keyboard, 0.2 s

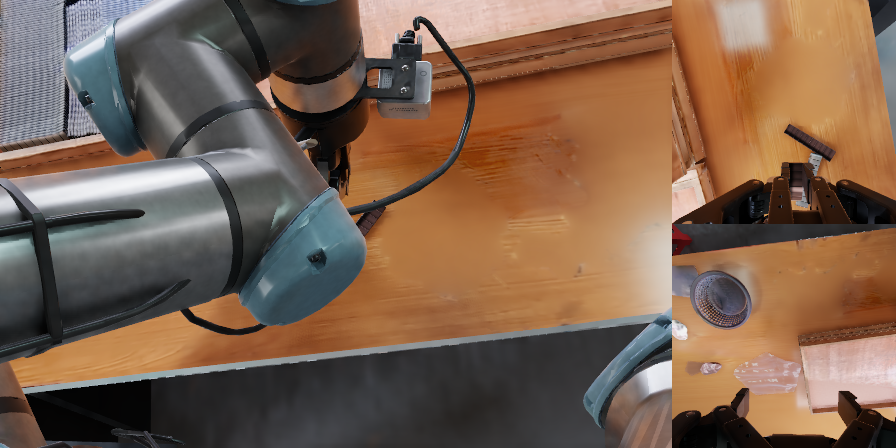R 379 301 353, 1 88 48, -100 0 2, 88. L -56 633 326, 0 100 0, -10 0 -100, 17. Camera 713, -8 91 40, 100 9 0

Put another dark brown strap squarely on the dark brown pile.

L> a18 r2 q1 x11
